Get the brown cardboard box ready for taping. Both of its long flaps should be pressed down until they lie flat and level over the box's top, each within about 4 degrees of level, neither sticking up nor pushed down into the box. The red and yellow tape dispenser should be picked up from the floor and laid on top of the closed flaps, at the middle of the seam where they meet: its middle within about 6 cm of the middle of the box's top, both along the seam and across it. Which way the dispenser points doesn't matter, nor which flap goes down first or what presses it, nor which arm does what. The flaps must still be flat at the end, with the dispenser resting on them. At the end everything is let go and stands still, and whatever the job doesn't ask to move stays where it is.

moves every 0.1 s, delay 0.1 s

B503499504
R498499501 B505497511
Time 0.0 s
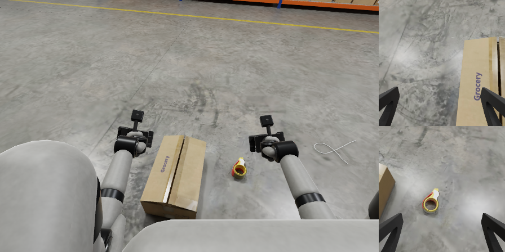C546 R583657382510566574598482503089e575603266 L447653385489564576598520497089e456601266

R498499500 B507496516
B509495518
B509494519
B510494519
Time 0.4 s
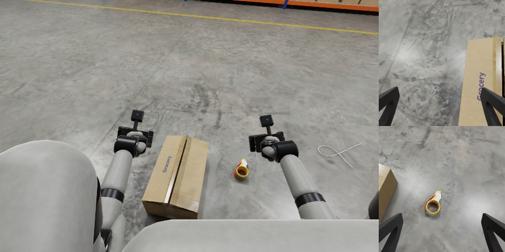C546 R583657382510566574598482503089e575603265 L447653385489564576598520497089e456601267

B510493519
B509493519
B509493519
B509494519
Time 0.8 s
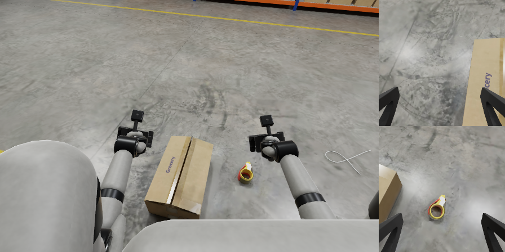C546 R583657382510566574598482503089e575603265 L447653385489564576598520497089e456601267

B509494519
B510494519
B510494519
B510493518
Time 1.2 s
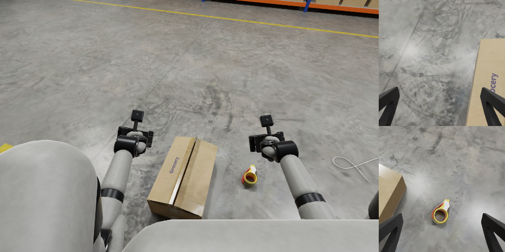C546 R583657382510566574598482503089e575603265 L447653385489564576598520497089e456601267

B509493518
B509493519
B509494519
B509494519
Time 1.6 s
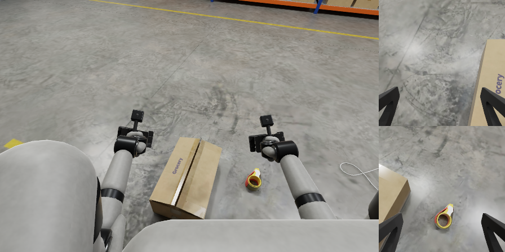C546 R583657382510566574598482503089e575603265 L447653385489564576598520497089e456601267

B509494519
B509494519
B509493519
B509493519
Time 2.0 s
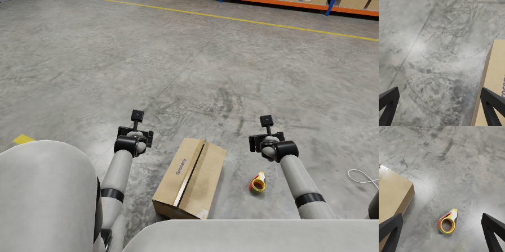C546 R583657382510566574598482503089e575603265 L447653385489564576598520497089e456601267

B509493519
B509494518
B509494518
B509494519
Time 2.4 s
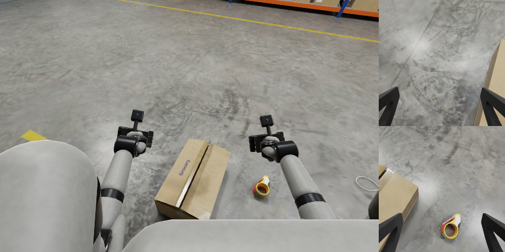C546 R583657382510566574598482503089e575603265 L447653385489564576598520497089e456601267

B509494519
B509493519
B509493519
B509493519
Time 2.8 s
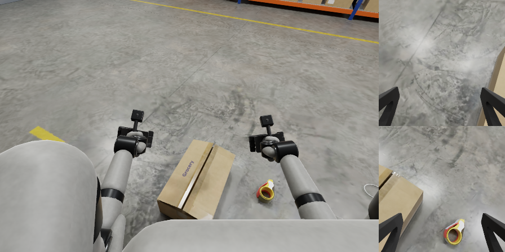C546 R583657382510566574598482503089e575603265 L447653385489564576598520497089e456601267

B510493519
B507491519
B505489519
B503487518
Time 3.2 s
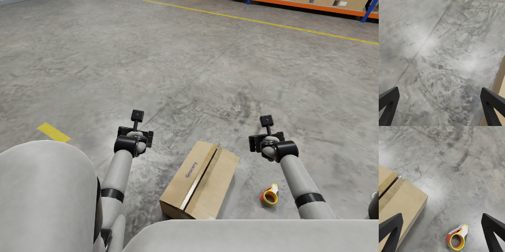C546 R583657382510566574598482503089e575603265 L447653385489564576598520497089e456601266

B501486518
B501486518
B501486519
B501485519
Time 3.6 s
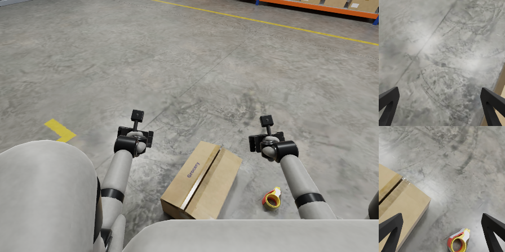C546 R583657382510566574598482503089e575603265 L447653385489564576598520497089e456601267

B501485519
B501485519
B501485519
B501485519
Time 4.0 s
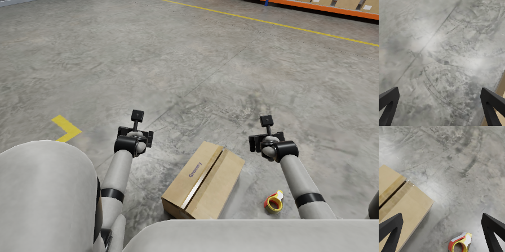C546 R583657382510566574598482503089e575603265 L447653385489564576598520497089e456601267

B501485519
B501486519
B501486518
B500486518
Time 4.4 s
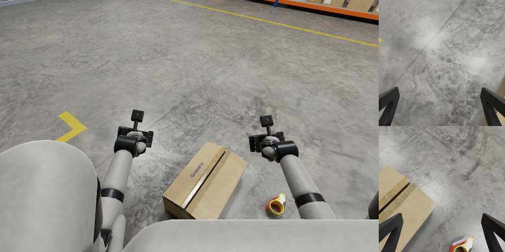C546 R583657382510566574598482503089e575603265 L447653385489564576598520497089e456601267

B500485519
B500485519
B501485519
B501485519
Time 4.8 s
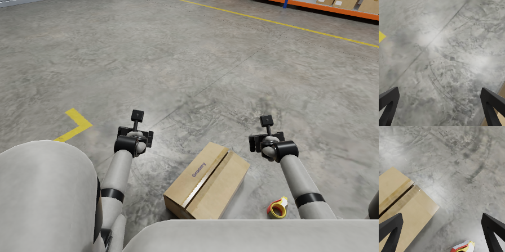C546 R583657382510566574598482503089e575603265 L447653385489564576598520497089e456601267

B501485519
B501485519
B501485519
B501485518
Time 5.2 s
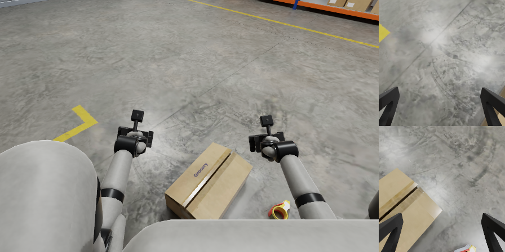C546 R583657382510566574598482503089e575603265 L447653385489564576598520497089e456601267

B501485518
B501485519
B500485519
B500486519
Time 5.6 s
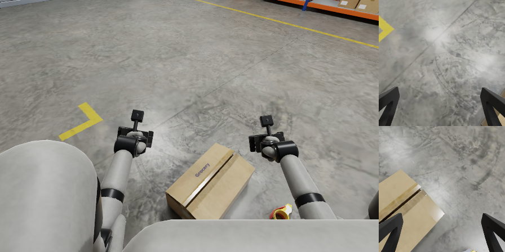C546 R583657382510566574598482503089e575603265 L447653385489564576598520497089e456601267

B500486519
B501486518
B501485518
B501485519
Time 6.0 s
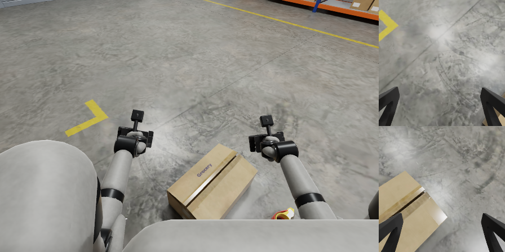C546 R583657382510566574598482503089e575603265 L447653385489564576598520497089e456601267

B500489513
B500493508
hold
hold
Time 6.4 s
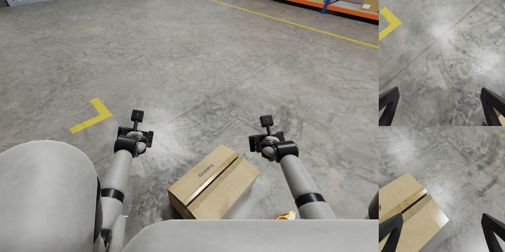C546 R583657382510566574598482503089e575603265 L447653385489564576598520497089e456601267

hold
hold
R507509495498502501461 L500502500
R513519489497503502461 L500505500
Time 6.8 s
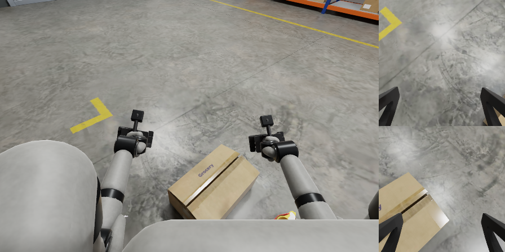C546 R583657382510566574598482502075e575603264 L447653385489564576598520497089e456601267

R518528484496505502475 L500506500
R518533481495505503500 L500505500
R517533481494505504500 L500503501
R510520489497503503500 L500502500
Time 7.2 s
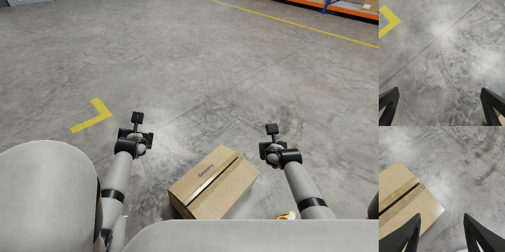C546 R593670374514572568599485496049e575603264 L447656384490565575598520497089e456602267

R509518491498503503500 L500502501
R512523488497503503500 L500502501
R518530483495505503500 L499503501e507502500
R511520489497503502500 L499501501e507502500
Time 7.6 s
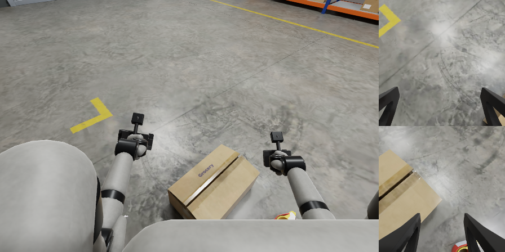C546 R599679368516576564599487491049e575603265 L447656385489565576598520496089e457602267

R510517492497503503500 L500502501
R513520492498503504500 L500504500
R518527486496505503500 L499506499
R510519488497503502500 L499503500
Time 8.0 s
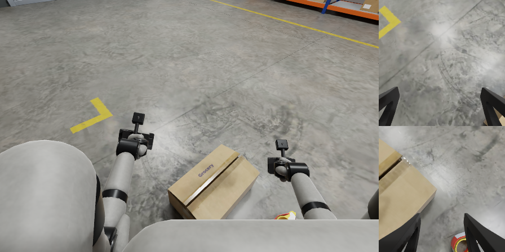C546 R605688363516579559599490487049e575601268 L448657385490564576598520497089e458602267

R508518491497503503500 L499502500
R513520492498504503500 L499503501
R518526486496505503500 L499504500
R509517491497502502500 L499503500
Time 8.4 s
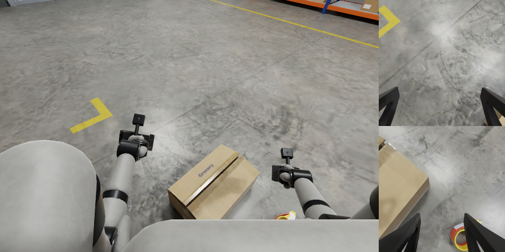C546 R610696359517582555598492482049e576599273 L448659385490565575598520496089e458603267

R507515495497502502500 L499501501
R512517497498503502500 L499503501
R518528489497505503500 L499506501
R511527484496503503500 L498510498
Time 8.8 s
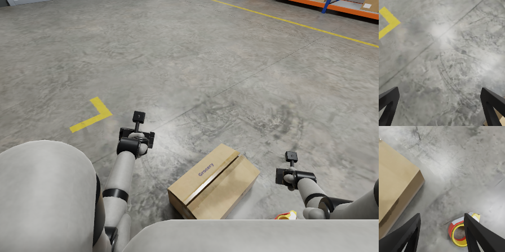C546 R614697358516584552597495478049e577594279 L448653386489564576598521497089e458602267

R514529482495503502500 L499512497
R517528485496504502500 L500510497
R520529488496505502500 L500508500
R512521493498503502500 L499509499
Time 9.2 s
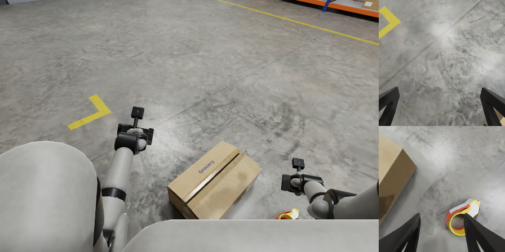C546 R621700350517587546596497472049e579592281 L448647386489564576598521497089e457602266

R511525490497503502500 L499511498
R512528485496503502500 L499509498
R510524489496502502500 L499507500
R511525488496503502500 L499509499
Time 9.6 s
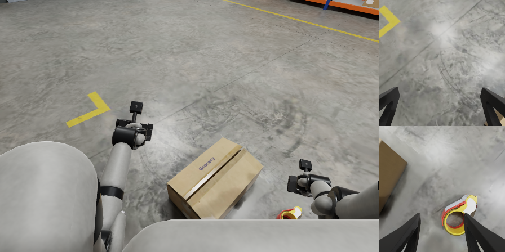C546 R624700346516590541595498469049e580591281 L448641385489564576598520497089e456601266

R509516494498502502500 L499506499
R508511497 L499505500
R508517491498502501500 L499506500
R507516493497503501500 L499503500
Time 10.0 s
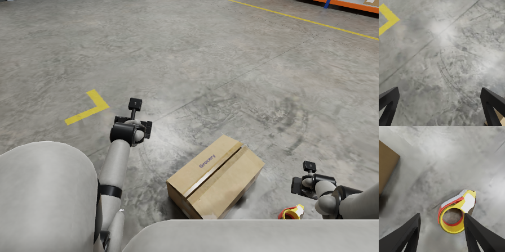C546 R627699344516591539594498467049e582591281 L448637385489565576598520497089e455602266

R510523488497504502500 L499505500
R508518493498503502500 L499505500
R512522489498503501500 L499505501
R508517494497502502500 L500504501
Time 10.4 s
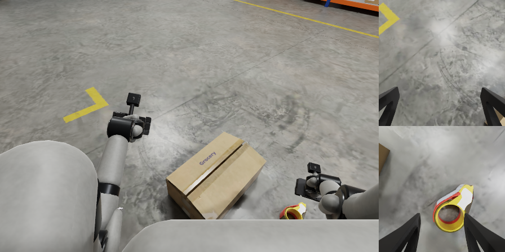C546 R630699341516592536593498464049e583590281 L448632384489565575598520497089e454601266

R505512496498502502500 L500503502
R506518495 L500504501
R506516497499501501500 L500503500
R508525491499502501500 L499503501
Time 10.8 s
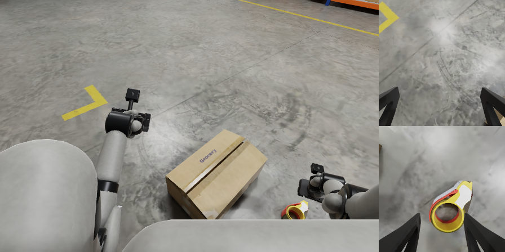C546 R632699339515593533593499462049e584589281 L448627385489565576598520497089e453600267

R507519495499501501500 L499505500
R508523494499501501500 L499506501
R508520494 L500505501
R506523496 L500503501
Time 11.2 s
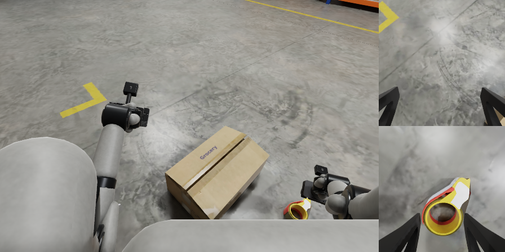C546 R635698337515594532592499461049e585589280 L448620385489565575598520497089e452599269

R504523497 L500504500
R503522497 L500505501
R502519496 L500505501
R503515497 L500504500
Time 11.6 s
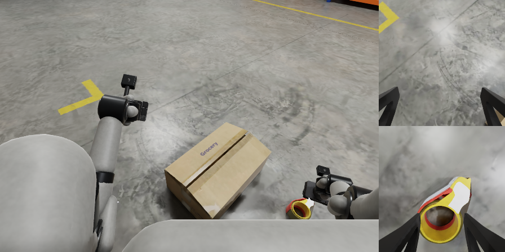C546 R636698336514594532592499461049e586589280 L448614385489565575598520497089e452598270

R503512498
R502511499
R502510498 L500501501
R501510498 L500501501
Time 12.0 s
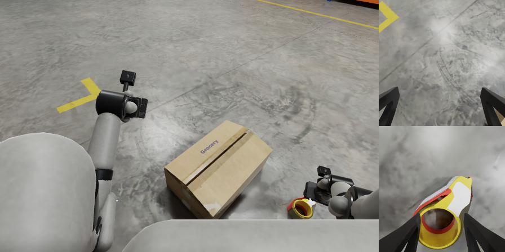C546 R636698336514594532592499461049e586589280 L448611385489565576598520497089e451597271

R502510498
R502507498
R501504498
R501501499
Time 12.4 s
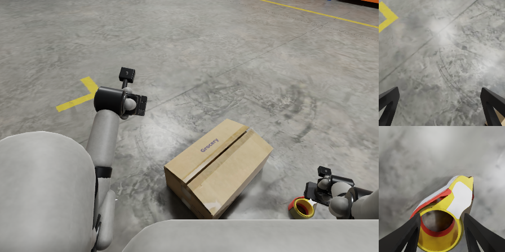C546 R636698335514594532592499461049e586589279 L448609385489565576598520497089e451597272

hold
hold
R499502498e501497504
R499502498e502497504
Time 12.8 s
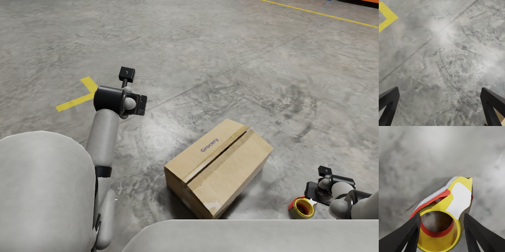C546 R637698335514594532592499461049e586590279 L448609385489565576598520497089e451597272

hold
R503498502
hold
hold
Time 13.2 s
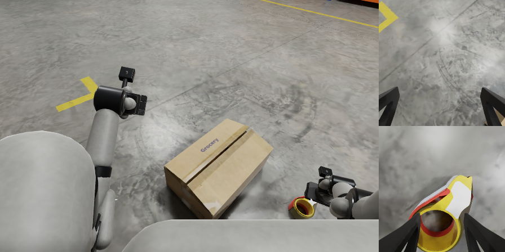C546 R637698335514594532592500460049e586589279 L448609385489565576598520497089e451597272

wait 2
R489503497497501501500
R479505495495501502500
R482504496496500502500
R479504498497499502500
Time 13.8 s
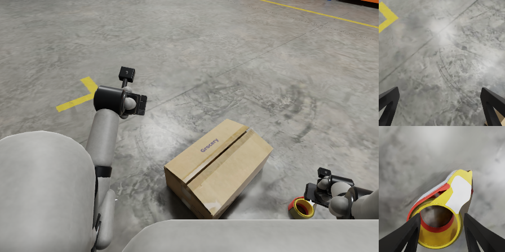C546 R634700334513595529592499460049e585589280 L448609385489564576598520497089e451597272

R482503497497500501500
R481504495497500501500
R482503496497500502500 L500502499
R486503495497500501500
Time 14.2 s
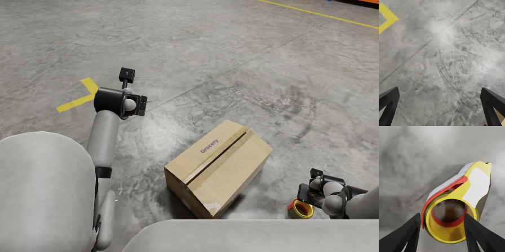C546 R628702333512596526592499460049e584589281 L448610385490564576598520497089e451597272

R489503495
R490500501499500500500e500488513
R491498503
R490500503499500501500
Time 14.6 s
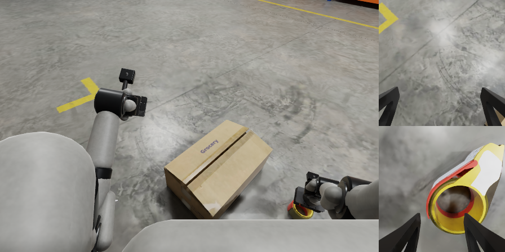C546 R625703331512597523591499459049e583586284 L448611385490564576598519497089e451597271

R491501501
R493502499e499498503
R495501498
R497500501
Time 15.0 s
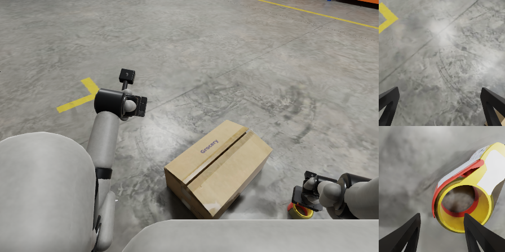C546 R623704331511597522591499459049e583586285 L448611385490564576598520497089e451597271

R498499503
R498500501
R498500501
hold
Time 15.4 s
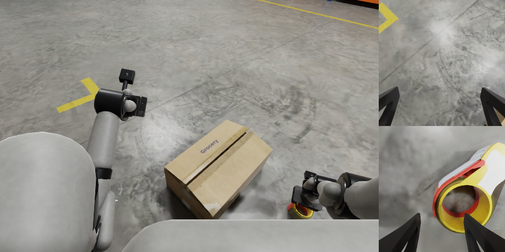C546 R623704332511597522591499460049e583586285 L447611385490564576598520497089e451597271

hold
hold
hold
R499502500
R498505500
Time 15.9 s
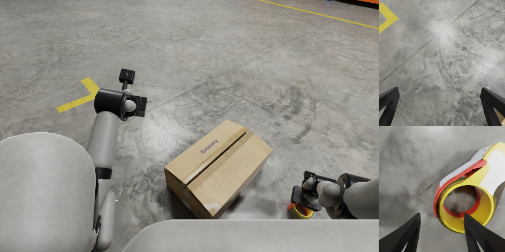C546 R623704332511597523592499460049e582588284 L447611385490564576598520497089e451598271

R497508498
R497509497e496516490
R499510498e496517490
R498511498
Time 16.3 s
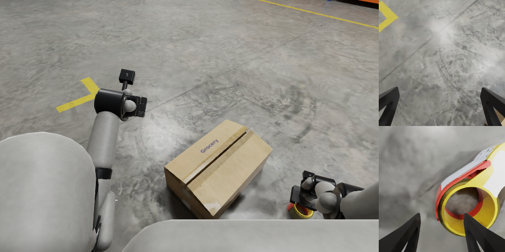C546 R622705332511597523592499460049e581590282 L447610385489565575598520497089e451597272

R498511499 L501498501
R499510499501500500500 L501499501
R500510499
R500510498
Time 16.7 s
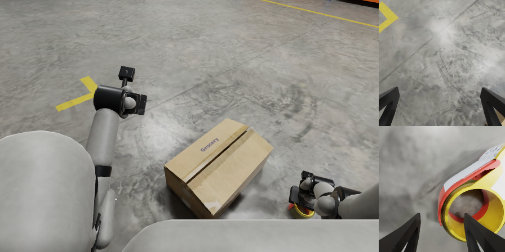C546 R621706331511597522592499460049e581591281 L448608385489565575598520497089e451597272

R501509501
R502509502
R501509501
R501509501
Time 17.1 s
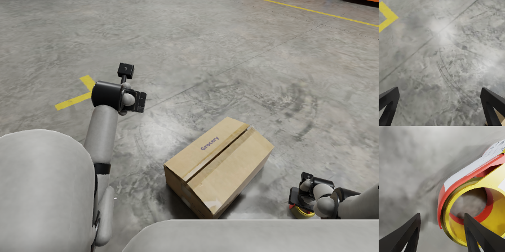C546 R621706331511597523592499460049e581592280 L448605385489565576598520497089e450596273

R501509501
R501509501
R501509500
R501509500
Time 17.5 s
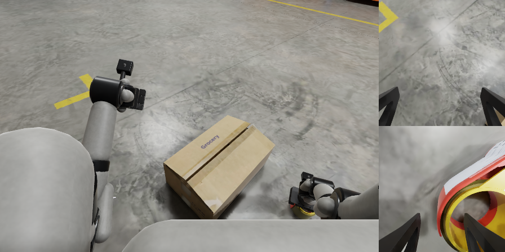C546 R621706331511597523592499460049e581591280 L448602385489565576598520497089e450595274

R501506500500500500460
R501504501500500500460
R501502501500500500465
R500502500500500500484
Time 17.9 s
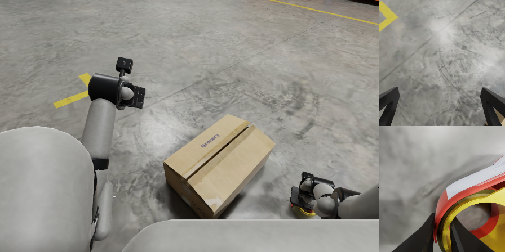C546 R622705332511597523592499460017e581591280 L448601385489565576598520497089e450594275

R500501500500500500484
R500500500500500500484
hold
hold
